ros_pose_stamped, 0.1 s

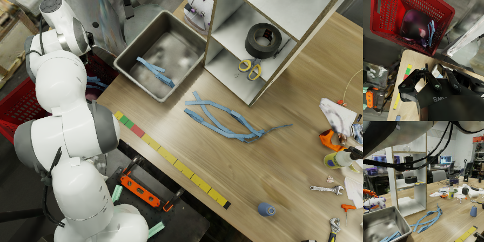R 402 530 251, 0 -3 -100, 92 39 -1, 32. Camera 224 -94 1320, 19 15 -97, 64 -77 1
pose: {position: {x: 0.4024, y: 0.5301, z: 0.2506}, orientation: {x: 0.553, y: 0.833, z: -0.011, w: 0.006}}
gripper: {position: 0.0325}

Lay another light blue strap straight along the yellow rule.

pose: {position: {x: 0.4181, y: 0.4350, z: 0.2324}, orientation: {x: 0.575, y: 0.818, z: -0.004, w: -0.001}}
gripper: {position: 0.0319}
